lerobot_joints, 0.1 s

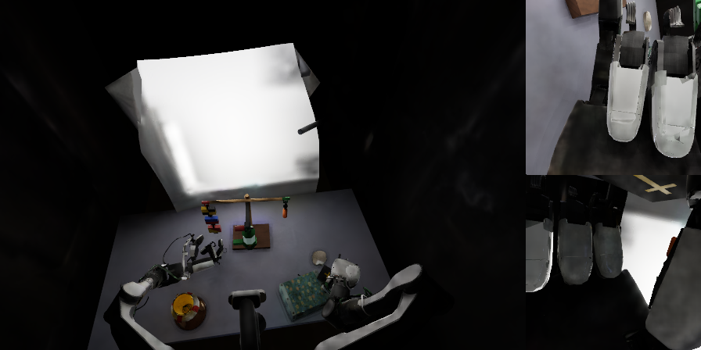R joints -63 -30 14 -97 -83 91, 294 -298 129, 49 45 -74, -75 65 -10, 56, tips 42 107 68, 44 26 76, 27 72 3, 40 72 -13, 54 69 -27. L joints 60 -79 104 48 -72 134, 521 168 88, 92 -27 -27, -28 -96 -1, 65, tips 28 -109 70, 25 -18 73, 28 -67 7, 43 -64 -4, 59 -60 -15. Camera -71 -33 1175, 65 -4 -76, -9 -100 -3
{"right_j1.pos": -63.4, "right_j2.pos": -30.0, "right_j3.pos": 14.0, "right_j4.pos": -96.8, "right_j5.pos": -82.5, "right_j6.pos": 91.3, "right_grip.pos": 60, "right_thumb_x.pos": 42.1, "right_thumb_y.pos": 107.5, "right_thumb_z.pos": 68.1, "right_index_x.pos": 44.4, "right_index_y.pos": 25.8, "right_index_z.pos": 75.9, "right_middle_x.pos": 27.2, "right_middle_y.pos": 71.9, "right_middle_z.pos": 3.0, "right_ring_x.pos": 40.3, "right_ring_y.pos": 72.1, "right_ring_z.pos": -12.6, "right_little_x.pos": 53.5, "right_little_y.pos": 69.0, "right_little_z.pos": -27.0, "left_j1.pos": 60.0, "left_j2.pos": -79.5, "left_j3.pos": 103.9, "left_j4.pos": 48.3, "left_j5.pos": -72.1, "left_j6.pos": 134.5, "left_grip.pos": 70, "left_thumb_x.pos": 28.0, "left_thumb_y.pos": -109.2, "left_thumb_z.pos": 70.0, "left_index_x.pos": 24.7, "left_index_y.pos": -18.4, "left_index_z.pos": 73.0, "left_middle_x.pos": 27.6, "left_middle_y.pos": -67.2, "left_middle_z.pos": 6.7, "left_ring_x.pos": 42.8, "left_ring_y.pos": -63.9, "left_ring_z.pos": -4.4, "left_little_x.pos": 59.3, "left_little_y.pos": -59.8, "left_little_z.pos": -14.6}

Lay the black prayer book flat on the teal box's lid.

{"right_j1.pos": -62.5, "right_j2.pos": -28.6, "right_j3.pos": 11.7, "right_j4.pos": -100.2, "right_j5.pos": -79.7, "right_j6.pos": 89.3, "right_grip.pos": 40, "right_thumb_x.pos": 42.1, "right_thumb_y.pos": 107.6, "right_thumb_z.pos": 68.1, "right_index_x.pos": 44.4, "right_index_y.pos": 25.8, "right_index_z.pos": 75.9, "right_middle_x.pos": 27.1, "right_middle_y.pos": 71.9, "right_middle_z.pos": 3.0, "right_ring_x.pos": 40.3, "right_ring_y.pos": 72.1, "right_ring_z.pos": -12.5, "right_little_x.pos": 53.5, "right_little_y.pos": 69.0, "right_little_z.pos": -27.1, "left_j1.pos": 60.0, "left_j2.pos": -79.5, "left_j3.pos": 103.9, "left_j4.pos": 48.3, "left_j5.pos": -72.1, "left_j6.pos": 134.5, "left_grip.pos": 76, "left_thumb_x.pos": 28.1, "left_thumb_y.pos": -108.4, "left_thumb_z.pos": 70.0, "left_index_x.pos": 24.8, "left_index_y.pos": -18.9, "left_index_z.pos": 73.0, "left_middle_x.pos": 27.6, "left_middle_y.pos": -67.2, "left_middle_z.pos": 6.7, "left_ring_x.pos": 42.8, "left_ring_y.pos": -63.9, "left_ring_z.pos": -4.4, "left_little_x.pos": 59.3, "left_little_y.pos": -59.8, "left_little_z.pos": -14.6}
